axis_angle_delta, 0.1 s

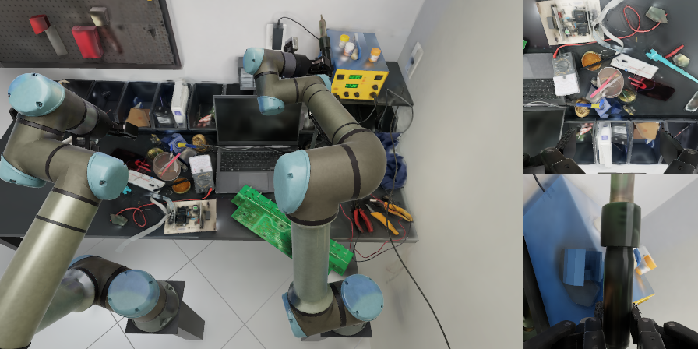R 713 -255 390, 40 -84 -37, -41 -52 75, 28. L 370 369 418, 47 1 -88, 0 100 1, 87. Camera -164 -29 1046, 55 0 -84, 1 -100 1

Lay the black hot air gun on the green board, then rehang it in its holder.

right position: -1.0 0.8 0.8; rotation: 0.00 0.01 1.00 4.5; gripper: 0.0
